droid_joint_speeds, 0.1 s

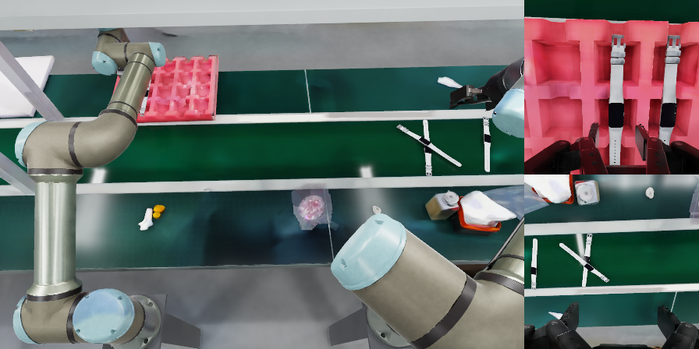R joints 44 -109 103 -103 -73 -39, 449 -535 416, 43 -1 -90, 6 100 1, 88. L joints 89 -30 36 -105 -90 -2, 900 486 96, 14 1 -99, -2 100 0, 45. Camera -99 -4 1026, 51 0 -86, -2 -100 -1

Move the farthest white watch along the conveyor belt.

[-0.08, 0.96, -0.43, -0.42, -0.15, 0.12, 0.00, 0.00, 0.00, 0.00, 0.00, 0.00, 0.00, 0.48]
